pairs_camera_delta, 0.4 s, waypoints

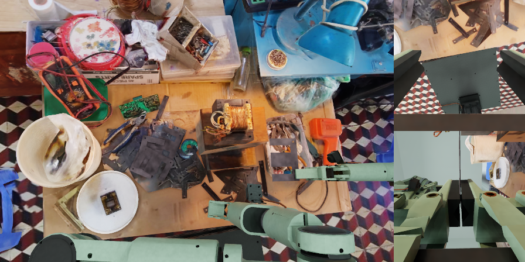R 248 104 680, -99 0 -15, -15 18 97, 1. L 90 172 616, -13 18 98, 99 12 11, 73. Camera 907, 15 -17 -97

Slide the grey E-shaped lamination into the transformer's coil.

R: position x=-8 y=-113 z=+18 rotation rx=+0.6 ry=-0.7 rz=-4.0 grip=-1 | L: position x=+0 y=+0 z=+0 grip=+2
